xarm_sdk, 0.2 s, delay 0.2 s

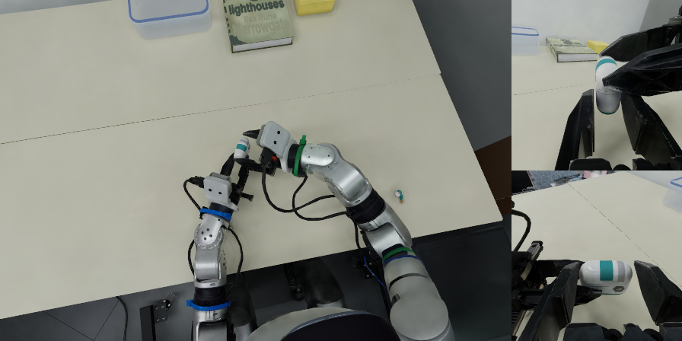R 373 23 126, 47 79 -39, 85 -52 -3, 51. L 360 33 101, 85 -52 -4, -51 -84 15, 21. Camera 151 52 762, 26 -6 -96, -23 -97 1
right.set_servo_cartesian([373.0, 23.5, 126.0, -175.5, -67.2, 54.3])
right.set_gripper_position(533)
left.set_servo_cartesian([360.2, 33.0, 100.6, 104.2, -80.9, 44.3])
left.set_gripper_position(219)

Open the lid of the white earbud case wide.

right.set_servo_cartesian([373.8, 24.2, 127.4, -176.5, -58.5, 55.3])
right.set_gripper_position(417)
left.set_servo_cartesian([362.9, 35.5, 100.4, 248.7, -85.3, -100.7])
left.set_gripper_position(0)
